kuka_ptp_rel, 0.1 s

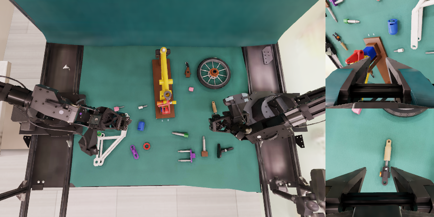R joints 28 -10 51 -34 59 127, -19 -230 87, 47 16 -87, 23 -97 -5, 44. L joints -17 -24 48 16 36 81, -54 154 162, 2 -55 -84, 30 80 -52, 27. Camera -150 25 793, 22 -2 -97, 0 -100 2

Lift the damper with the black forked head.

R: PTP_REL {A1 0.72, A2 0.87, A3 -0.11, A4 1.50, A5 -0.34, A6 0.56}
R: GRIP(44.6)
L: PTP_REL {A1 0.24, A2 -0.49, A3 0.26, A4 -0.99, A5 -0.45, A6 -0.52}
L: GRIP(27.9)
